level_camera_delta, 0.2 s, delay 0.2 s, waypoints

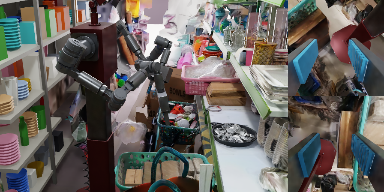R 121 727 1617, 20 98 1, 7 0 -100, 41. L 47 648 1839, -35 85 -40, -76 -1 65, 41. Base. Camera 792, 0 34 94, 100 0 0

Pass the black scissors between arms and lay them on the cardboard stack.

R500500499501500500499 L499499500500500500499 B521521505
